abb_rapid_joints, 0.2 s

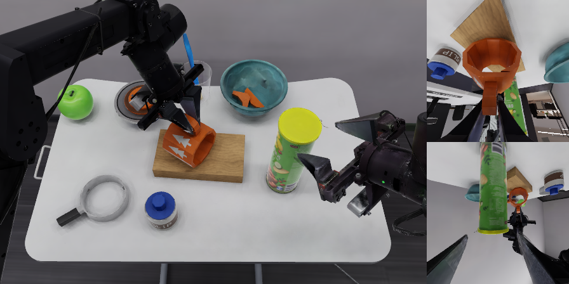R joints 6 50 22 -6 -29 160, 273 -195 217, 67 55 -50, -64 77 -1, 87. L joints -28 134 117 -75 28 -82, 359 20 137, -29 -41 -86, 82 -57 0, 15. Camera -33 -27 708, 53 1 -85, 0 -100 -1
T_ROB_R: MoveAbsJ [5.9,49.5,22.3,-5.9,-28.7,159.9], vmax, fine, tool0;
T_ROB_R: g_MoveTo 86.5;
T_ROB_L: MoveAbsJ [-27.8,134.4,117.4,-74.9,27.9,-82.1], vmax, fine, tool0;
T_ROB_L: g_MoveTo 14.6;

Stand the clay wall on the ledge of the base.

T_ROB_R: MoveAbsJ [4.7,47.5,23.1,-10.3,-29.7,158.8], vmax, fine, tool0;
T_ROB_R: g_MoveTo 87.8;
T_ROB_L: MoveAbsJ [-27.8,134.9,117.7,-75.3,27.6,-82.1], vmax, fine, tool0;
T_ROB_L: g_MoveTo 0.0;
